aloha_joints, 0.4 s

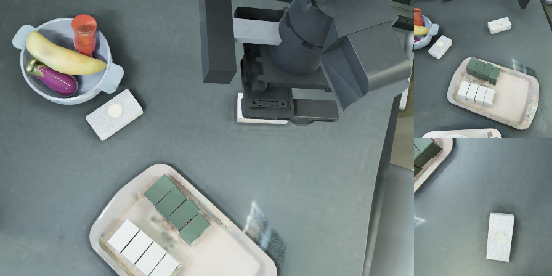R joints 21 93 74 -70 14 107, -170 -226 122, 19 14 -97, 30 -95 -8, 74. L joints -1 73 70 -41 -1 0, -38 136 231, -8 -73 -68, -99 11 0, 74. Camera -117 12 700, 7 -26 -96, -97 -26 0
[-0.010, 1.276, 1.230, -0.710, -0.010, -0.003, 1.00, 0.369, 1.616, 1.286, -1.230, 0.239, 1.872, 1.00]

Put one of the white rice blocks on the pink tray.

[-0.010, 1.276, 1.230, -0.710, -0.010, -0.003, 1.00, 0.393, 1.656, 1.225, -1.234, 0.190, 1.977, 1.00]
